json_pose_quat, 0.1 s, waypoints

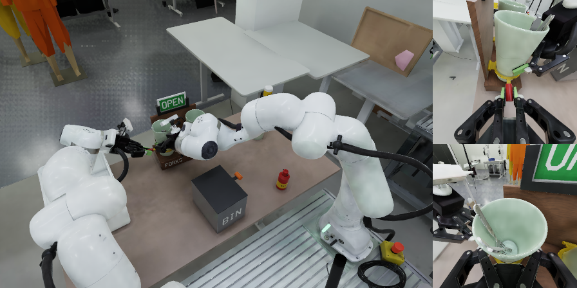R 662 75 126, 85 20 -49, 22 -97 0, 78. L 663 157 95, -23 -81 -55, -96 9 26, 18. Camera -182 337 982, 59 -38 -72, -54 -84 1
{"right": {"position": [0.662, 0.075, 0.126], "rotation": [0.058, -0.858, -0.096, -0.502], "gripper": 0.078}, "left": {"position": [0.663, 0.157, 0.095], "rotation": [0.419, 0.636, -0.608, 0.224], "gripper": 0.018}}

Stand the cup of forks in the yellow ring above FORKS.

{"right": {"rotation": [0.055, -0.858, -0.093, -0.502], "gripper": 0.083}, "left": {"position": [0.663, 0.157, 0.096], "rotation": [0.421, 0.636, -0.608, 0.221], "gripper": 0.058}}
